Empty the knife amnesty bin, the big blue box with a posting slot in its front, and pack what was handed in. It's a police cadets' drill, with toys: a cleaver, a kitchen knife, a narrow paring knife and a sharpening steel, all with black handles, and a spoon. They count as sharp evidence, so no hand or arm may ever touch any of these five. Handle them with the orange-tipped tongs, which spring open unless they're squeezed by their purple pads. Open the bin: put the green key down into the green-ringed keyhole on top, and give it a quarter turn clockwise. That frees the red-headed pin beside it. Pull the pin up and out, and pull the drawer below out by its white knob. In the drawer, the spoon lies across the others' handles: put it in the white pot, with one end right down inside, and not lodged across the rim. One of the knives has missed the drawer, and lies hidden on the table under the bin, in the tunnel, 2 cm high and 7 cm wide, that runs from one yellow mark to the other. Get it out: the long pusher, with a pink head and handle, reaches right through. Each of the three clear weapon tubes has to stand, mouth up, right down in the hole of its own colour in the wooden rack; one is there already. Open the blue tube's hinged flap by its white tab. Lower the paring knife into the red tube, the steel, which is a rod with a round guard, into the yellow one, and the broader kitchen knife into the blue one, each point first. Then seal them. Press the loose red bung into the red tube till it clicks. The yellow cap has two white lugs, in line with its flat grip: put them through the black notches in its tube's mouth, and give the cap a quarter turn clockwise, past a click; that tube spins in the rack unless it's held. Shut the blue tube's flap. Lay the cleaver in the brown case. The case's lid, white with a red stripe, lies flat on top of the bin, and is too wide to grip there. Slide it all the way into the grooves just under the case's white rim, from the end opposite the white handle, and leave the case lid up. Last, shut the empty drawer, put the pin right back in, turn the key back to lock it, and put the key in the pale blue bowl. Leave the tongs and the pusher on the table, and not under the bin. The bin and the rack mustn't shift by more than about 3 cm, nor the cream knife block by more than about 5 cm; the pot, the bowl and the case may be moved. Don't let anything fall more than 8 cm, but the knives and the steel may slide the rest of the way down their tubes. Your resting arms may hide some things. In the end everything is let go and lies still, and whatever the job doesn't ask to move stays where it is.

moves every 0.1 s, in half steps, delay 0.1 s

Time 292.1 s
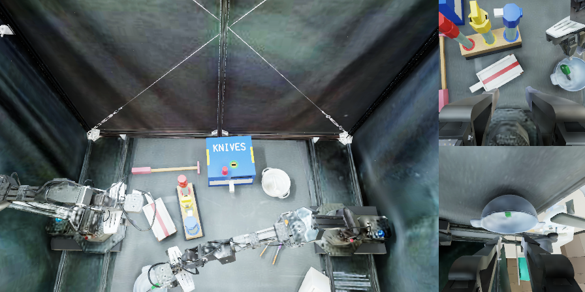C563 R457784257434568469541498409026 L434744307543590501499499600035

R632430559505514491500
R636438562505516491500
R635442564505516491500
R635446564505516491500
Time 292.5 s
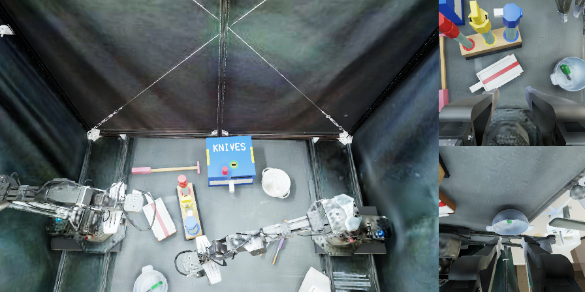C563 R481774266437573476532496405026 L434744307543590501499499600035

R634452567506516488500
R636454566506514488500
R637460565507514486500
R637462565507516486500
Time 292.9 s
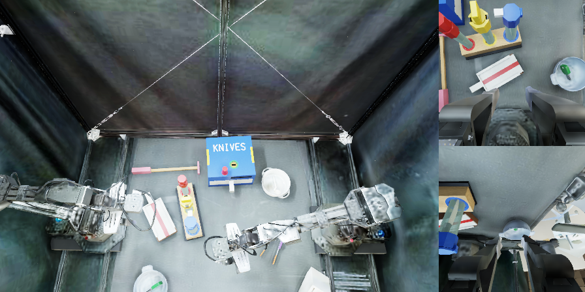C563 R505765276440578483522496403026 L434744307543590501499499600035

R636464564507516486500
R636464564507516486500
R635466564506516484500
R635470564506516484500
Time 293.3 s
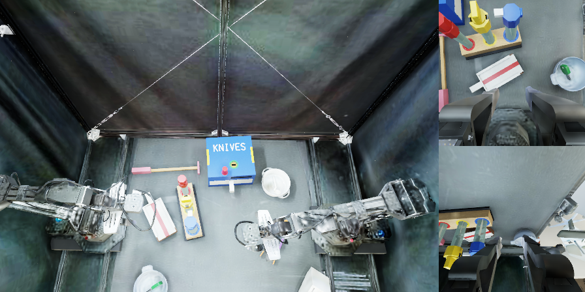C563 R530756286445583491513498401026 L434744307543590501499499600035

R636474562505516482500
R633474561505516482500
R628476559505516482500
R608482550506514484500
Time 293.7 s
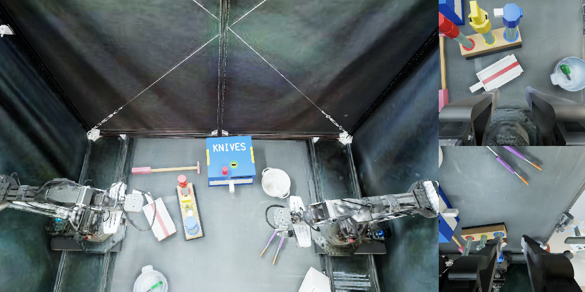C563 R554749297451587497503499400026 L434744307543590501499499600035

R591488543504512485500
R563496530503506488500
R543500521503506488500
R521506512502502490500
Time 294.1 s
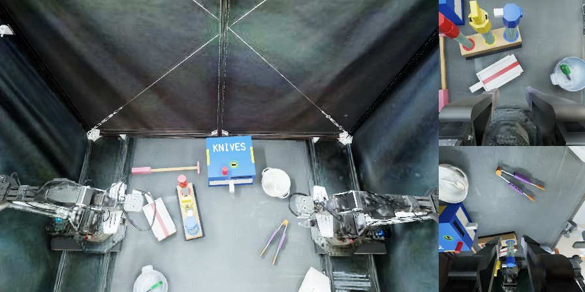C563 R570744303455589502496501400026 L434744307543590501499499600035

R506506504501500493500
R497508504499500494500
R495508503499500494500
R495508503501500493500
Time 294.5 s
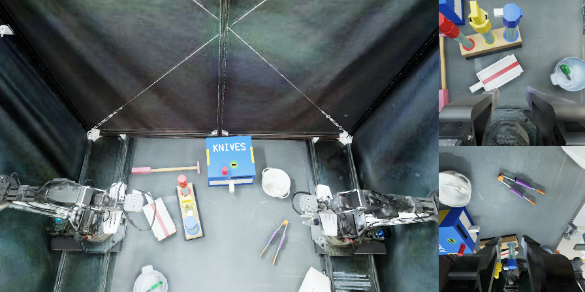C563 R572744304456590502496501400026 L434744307543590501499499600035

R495508503
R494506501
R496502500
hold
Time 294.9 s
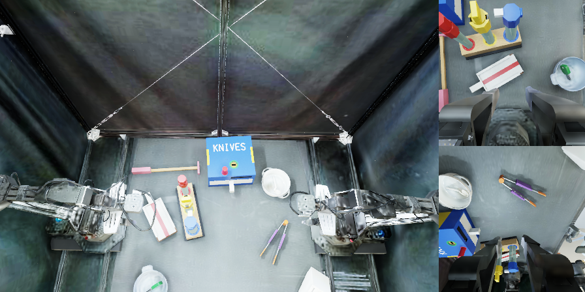C563 R572745304458591503495501400026 L434744307543590501499499600035

hold
hold
hold
hold
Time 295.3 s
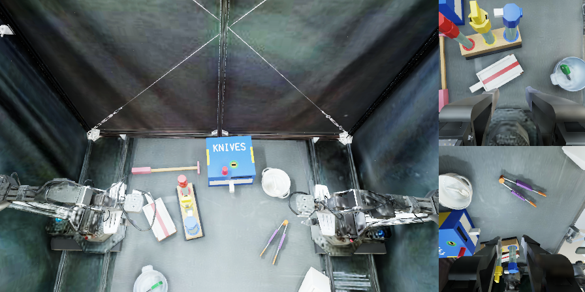C563 R571745304459591503496501400026 L434744307543590501499499600035

hold
hold
hold
hold
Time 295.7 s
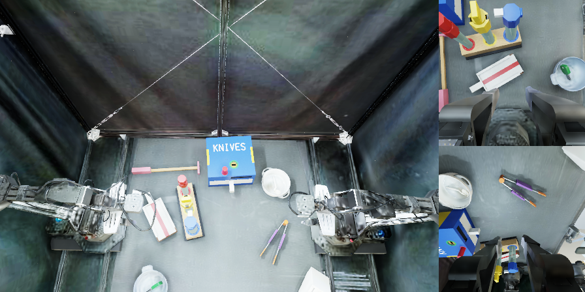C563 R571745304459591503496501400026 L434744307543590501499499600035

hold
hold
hold
hold
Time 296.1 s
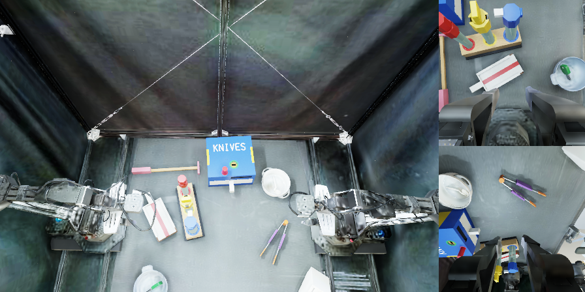C563 R571745304459591503496501400026 L434744307543590501499499600035

hold
hold
hold
hold
